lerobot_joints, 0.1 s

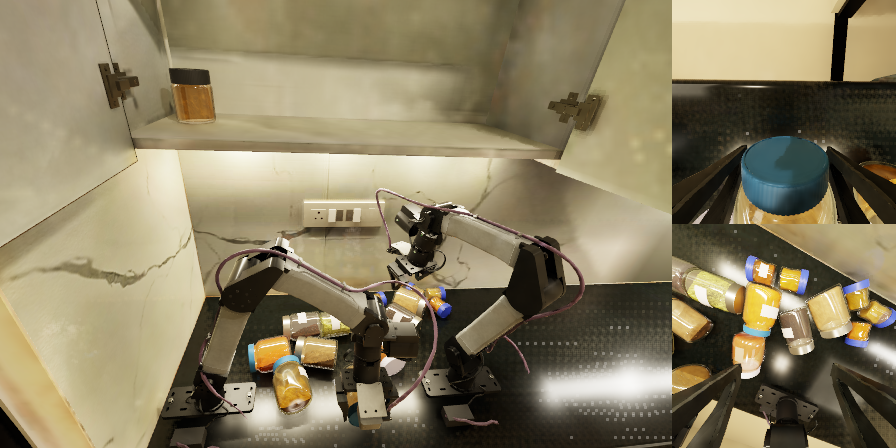R joints 26 71 68 -76 -1 0, 204 -207 214, 18 10 -98, 44 -90 -1, 89. L joints -95 110 78 -57 18 85, -82 -36 86, -31 2 -95, 1 100 2, 78. Camera -455 107 758, 87 -13 -47, -11 -99 6
{"right_j1.pos": 26.1, "right_j2.pos": 70.6, "right_j3.pos": 67.9, "right_j4.pos": -75.7, "right_j5.pos": -0.9, "right_j6.pos": 0.3, "right_grip.pos": 99, "left_j1.pos": -94.7, "left_j2.pos": 110.3, "left_j3.pos": 77.7, "left_j4.pos": -57.1, "left_j5.pos": 18.2, "left_j6.pos": 85.4, "left_grip.pos": 87}

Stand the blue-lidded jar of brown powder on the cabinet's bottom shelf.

{"right_j1.pos": 25.3, "right_j2.pos": 70.2, "right_j3.pos": 69.6, "right_j4.pos": -75.3, "right_j5.pos": -0.1, "right_j6.pos": -0.2, "right_grip.pos": 100, "left_j1.pos": -95.2, "left_j2.pos": 99.2, "left_j3.pos": 84.8, "left_j4.pos": -62.6, "left_j5.pos": 17.9, "left_j6.pos": 78.7, "left_grip.pos": 41}
